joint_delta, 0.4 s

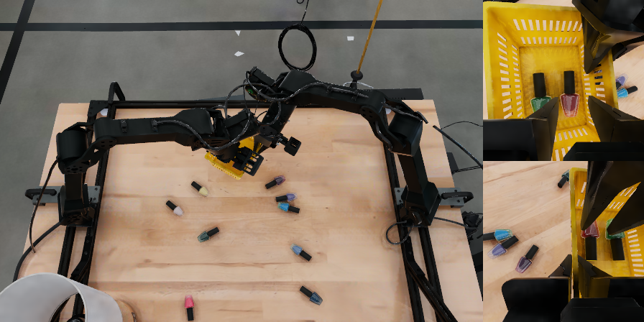R joints -31 123 101 -58 -35 -90, 152 -28 111, -42 41 -81, 50 85 17, 2. L joints 16 113 93 -50 -5 -39, 130 22 125, 18 -32 -93, -58 -80 16, 32. Camera -294 1 1034, 41 1 -91, 0 -100 -1

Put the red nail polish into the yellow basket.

R500500500500500500498 L500497555444499499499
